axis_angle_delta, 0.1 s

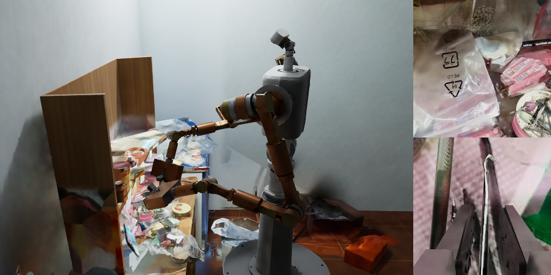R 496 168 19, 9 42 -90, 98 -22 -1, 13. L 419 469 150, 93 2 -37, 1 -100 -1, 84. Camera -334 1658 920, 35 -87 -34, -93 -37 0

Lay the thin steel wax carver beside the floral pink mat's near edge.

right position: 0.1 0.0 -0.3; rotation: 0.07 -0.37 0.93 0.5; gripper: 0.0
left position: 0.0 0.0 0.0; rotation: 0.50 -0.85 -0.18 0.1
